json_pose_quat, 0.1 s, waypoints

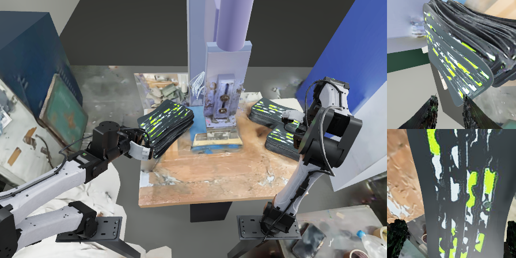R 302 -466 97, -12 6 -99, 85 -50 -13, 93. L 295 139 148, 75 -44 -49, -42 26 -87, 26. Camera -176 -43 853, 57 -1 -82, -1 -100 0
{"right": {"position": [0.302, -0.466, 0.097], "rotation": [0.056, -0.867, -0.495, 0.035], "gripper": 0.093}, "left": {"position": [0.295, 0.139, 0.148], "rotation": [0.251, -0.427, 0.752, -0.435], "gripper": 0.026}}

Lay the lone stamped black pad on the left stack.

{"right": {"position": [0.302, -0.466, 0.098], "rotation": [0.053, -0.866, -0.497, 0.033], "gripper": 0.094}, "left": {"position": [0.262, 0.158, 0.143], "rotation": [0.236, -0.433, 0.765, -0.415], "gripper": 0.029}}
